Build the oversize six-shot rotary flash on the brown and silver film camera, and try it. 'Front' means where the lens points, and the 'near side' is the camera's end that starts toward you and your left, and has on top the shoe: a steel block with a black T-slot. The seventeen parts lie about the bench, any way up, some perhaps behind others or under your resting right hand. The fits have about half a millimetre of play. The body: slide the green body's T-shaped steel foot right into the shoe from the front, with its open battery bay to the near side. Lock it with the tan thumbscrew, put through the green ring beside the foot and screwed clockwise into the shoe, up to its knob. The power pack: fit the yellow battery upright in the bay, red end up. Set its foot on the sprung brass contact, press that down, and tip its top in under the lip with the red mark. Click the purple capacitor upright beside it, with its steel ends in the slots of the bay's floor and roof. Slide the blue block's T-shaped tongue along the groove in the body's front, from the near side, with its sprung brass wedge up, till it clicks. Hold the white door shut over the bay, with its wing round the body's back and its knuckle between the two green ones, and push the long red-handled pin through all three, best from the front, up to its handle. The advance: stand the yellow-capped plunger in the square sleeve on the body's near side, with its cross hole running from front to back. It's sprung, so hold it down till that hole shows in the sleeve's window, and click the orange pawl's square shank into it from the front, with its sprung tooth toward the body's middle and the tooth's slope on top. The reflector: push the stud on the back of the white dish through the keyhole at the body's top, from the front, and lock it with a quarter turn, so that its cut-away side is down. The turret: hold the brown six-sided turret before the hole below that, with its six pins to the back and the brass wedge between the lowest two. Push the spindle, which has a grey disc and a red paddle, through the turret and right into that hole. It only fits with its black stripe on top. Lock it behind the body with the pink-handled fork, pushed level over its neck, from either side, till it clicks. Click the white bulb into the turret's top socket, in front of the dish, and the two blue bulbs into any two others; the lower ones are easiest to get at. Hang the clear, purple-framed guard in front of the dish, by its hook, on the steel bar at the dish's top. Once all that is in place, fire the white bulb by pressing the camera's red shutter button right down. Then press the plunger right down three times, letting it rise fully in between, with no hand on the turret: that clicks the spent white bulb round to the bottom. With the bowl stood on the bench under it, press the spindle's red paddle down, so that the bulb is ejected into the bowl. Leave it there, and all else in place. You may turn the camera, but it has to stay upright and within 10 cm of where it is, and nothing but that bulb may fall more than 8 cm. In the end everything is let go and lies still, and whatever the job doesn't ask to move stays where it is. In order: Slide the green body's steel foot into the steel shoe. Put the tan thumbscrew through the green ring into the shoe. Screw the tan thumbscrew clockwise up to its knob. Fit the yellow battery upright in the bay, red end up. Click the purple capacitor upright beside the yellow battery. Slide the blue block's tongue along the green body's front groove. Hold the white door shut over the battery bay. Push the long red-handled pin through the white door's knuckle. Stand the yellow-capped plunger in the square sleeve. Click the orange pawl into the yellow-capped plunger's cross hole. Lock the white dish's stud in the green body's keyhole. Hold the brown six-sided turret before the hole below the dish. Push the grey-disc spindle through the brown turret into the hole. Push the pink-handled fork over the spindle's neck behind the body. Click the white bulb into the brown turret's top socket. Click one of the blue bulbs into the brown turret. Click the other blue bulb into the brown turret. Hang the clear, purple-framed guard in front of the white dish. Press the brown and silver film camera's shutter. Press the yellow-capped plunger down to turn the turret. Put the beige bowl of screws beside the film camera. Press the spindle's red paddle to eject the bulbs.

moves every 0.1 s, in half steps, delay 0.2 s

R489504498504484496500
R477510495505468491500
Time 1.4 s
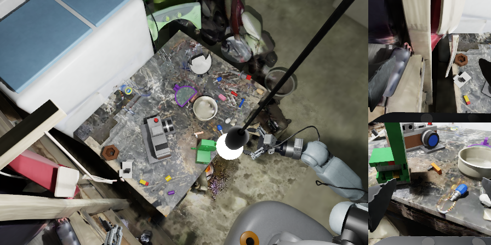C571 R555746317408528528529501596092e692753246 L430667233436556553565501576093e522630114

R476512505508464488500e521438615
R478512509508466488500e516428617
R480516506508466486500
R480516506508464486500
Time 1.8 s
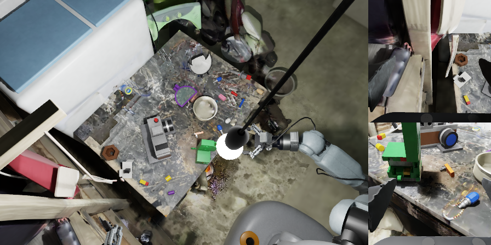C571 R550747316406532506504494600092e693745262 L430667233436556553565501576093e522630114

R479510508509464487500
R480508509508466486500
R480506509509466484500
R480502509511466486500
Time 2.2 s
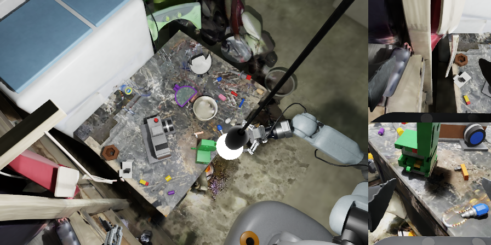C571 R545750315411542483477490597092e690730283 L430667233436556553565501576093e522630114

R479500511511466486500
R479500511511466486500
R481500512512466484500
R482502510514468483500
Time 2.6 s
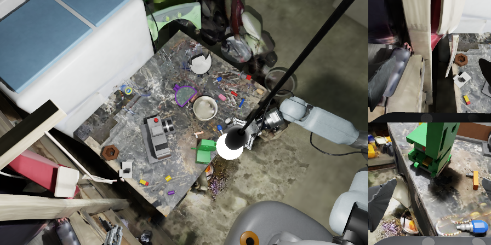C571 R541749315422552465452486586092e680707301 L430667233436556553565501576093e522630114

R483504515516468482500
R483508512516466482500e381360531
R480506506515466484500e386414522
R473496505515468487500
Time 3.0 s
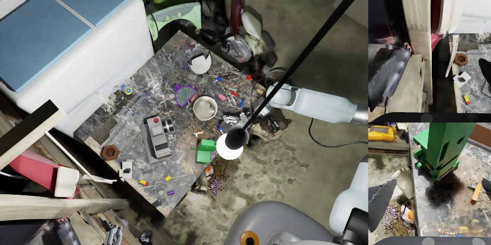C571 R537748315438563453430484570092e661674312 L430667233436556553565501576093e522630114

R472492504517468485500
R470492502515466487500
R467490500517466488500
R467492500517466488500
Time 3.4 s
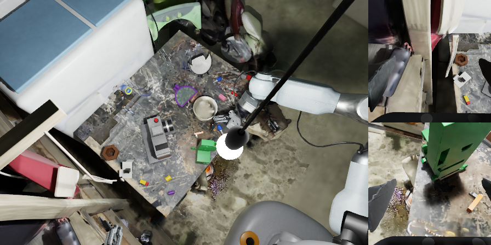C571 R532746314458573447414486549092e639661314 L430667233436556553565501576093e522630114

R469490498515468490500
R472492498512474493500
R477494498510480495500
R486498500506490497500
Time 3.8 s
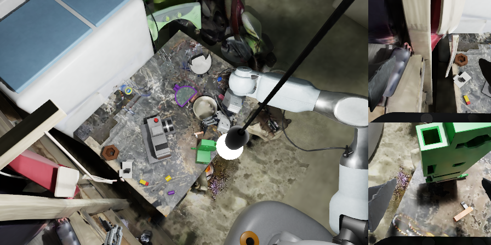C571 R526744313476581447404489527092e622656313 L430667233436556553565501576093e522630114

R489498500506492497500
R490498499506488497500
R486496495506484497500
R486496495506486497500e457490484
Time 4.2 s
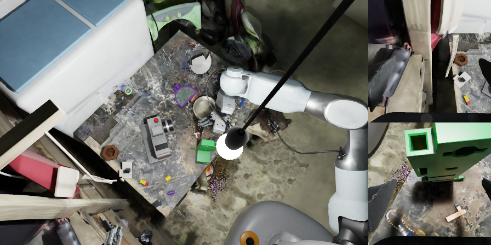C571 R524744313482584449402490518092e614655311 L430667233436556553565501576093e522630114

R484496496507486496500e458488483
R493498502506492497500
R494500503
hold
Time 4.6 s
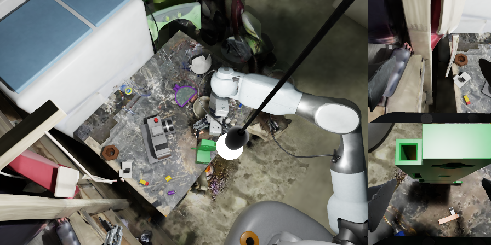C571 R521743312489586451401492509092e608654309 L430667233436556553565501576093e522630114

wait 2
R501522490
R498540479
R502552469500500497500
R502550469
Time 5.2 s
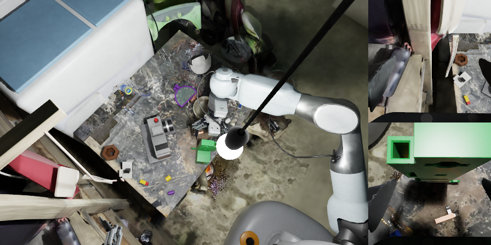C571 R520746310487587452401491509092e607654309 L430667233436556553565501576093e522630114

R502530477
R504516484
R500512492
R501508493
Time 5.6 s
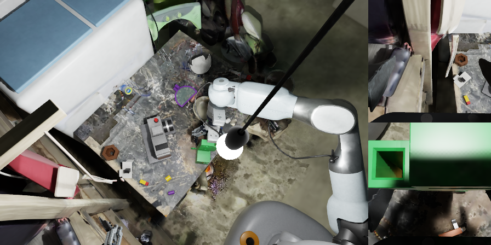C571 R520753307488587452401491510092e606655309 L430667233436556553565501576093e522630114

R503504497
R503502497499502499460
R501502499499502499460
R501502499500500500460
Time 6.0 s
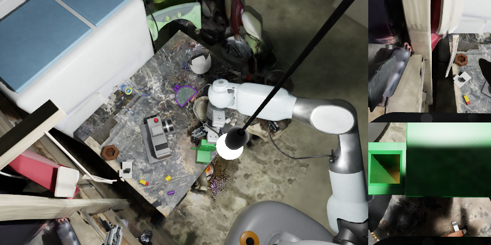C571 R520754306488587452401492510086e606655309 L430667233436556553565501576093e522630114

R500502497500500500460
R500502497500500500460
R500502497500500500460
hold
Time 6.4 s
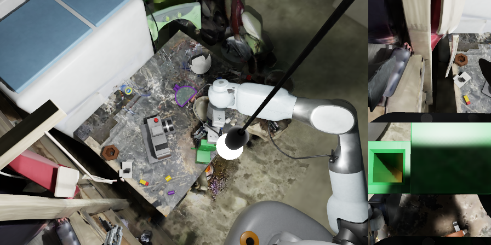C571 R520754306488587452401492510075e606655309 L430667233436556553565501576093e522630114

hold
R501490499
R501478499
R501456499
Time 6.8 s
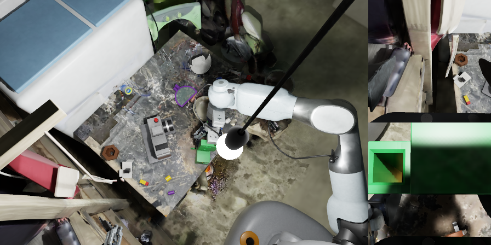C571 R520754306488587452401492510075e607654309 L430667233436556553565501576093e522630114

R494436500
R487448502
R486470503
R492486500
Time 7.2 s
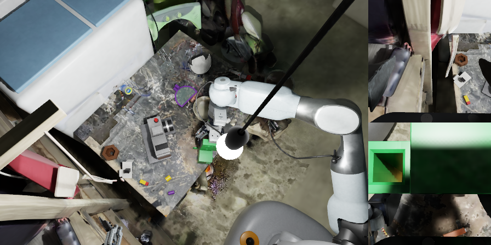C571 R522747306490587452401493510074e608652308 L430667233436556553565501576093e522630114

R492486500
R492486500
R492486500
R492486500
R492486500
R492488500
R494492500
hold
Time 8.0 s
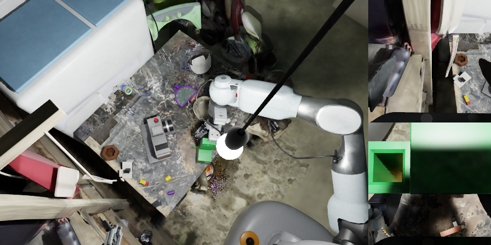C571 R521746306489587452401493510074e608652308 L430667233436556553565501576093e522630114

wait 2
R489494503499516499490
R478488506499532499490
R475486509499536499490
R479490508497534497490
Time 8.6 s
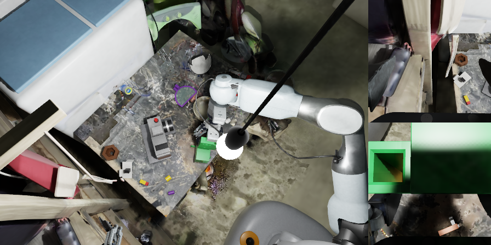C571 R518744307483586453403492522074e609651308 L430667233436556553565501576093e522630114

R479490508497536497490
R479490508500536497490
R479488505500536497490
R477490504497534497490
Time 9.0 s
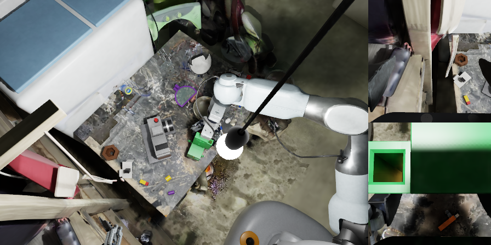C571 R512741309471586459414494550074e612648307 L430667233436556553565501576093e522630114

R479490505497534497490
R479490508499536499490
R480488506499536499490
R479488505497534497490
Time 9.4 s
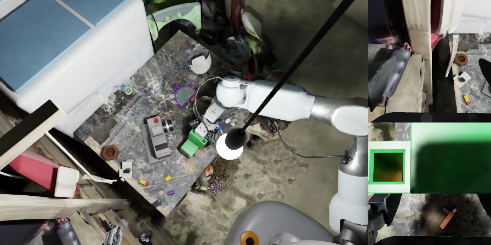C571 R507738311463586466428496569074e615645305 L430667233436556553565501576093e522630114

R478490506497534497490
R476490508499536499490
R475488504499534499490
R474488498499530499490
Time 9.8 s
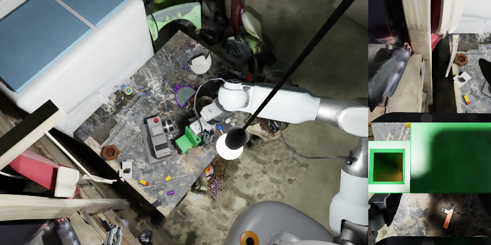C571 R501736314455586476452499588074e616643304 L430667233436556553565501576093e522630114

R481492496501518499490
R484494496501510499490e482480481
R484496496500510500490e478476477
R484496502501508499490
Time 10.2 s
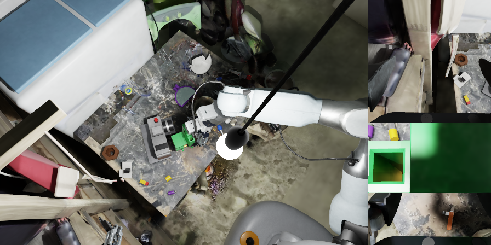C571 R497734313453586482465500594074e615640302 L430667233436556553565501576093e522630114

R487498505501508499490
R486498503500508500490
R486498503501508501490e478480477
R487500502e474476470
